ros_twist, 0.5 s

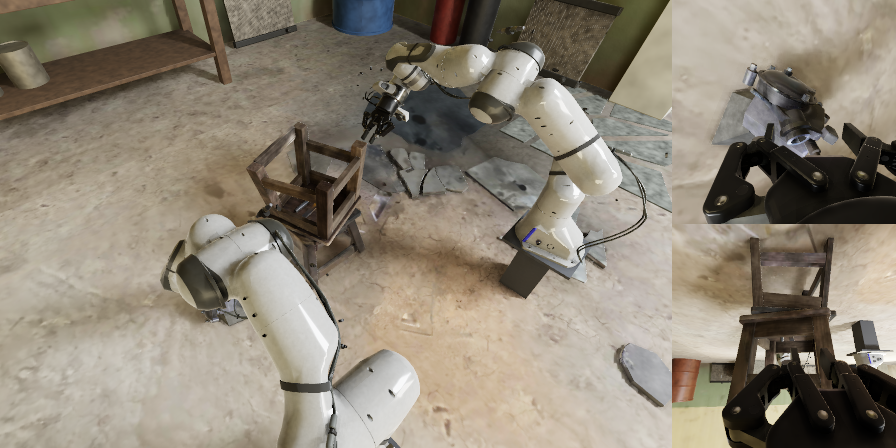R 651 -290 430, -6 79 -61, -100 -8 0, 34. L 691 442 127, 36 13 -92, 92 13 38, 89. Camera -89 596 1214, 48 -47 -74, -69 -72 0

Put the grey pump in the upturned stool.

right_twist: {linear: {x: 0.000, y: 0.000, z: 0.000}, angular: {x: 0.00, y: 0.00, z: 0.00}}
right_gripper: {position: 0.034}
left_twist: {linear: {x: 0.000, y: -0.001, z: -0.001}, angular: {x: 0.00, y: 0.00, z: 0.01}}
left_gripper: {position: 0.033}
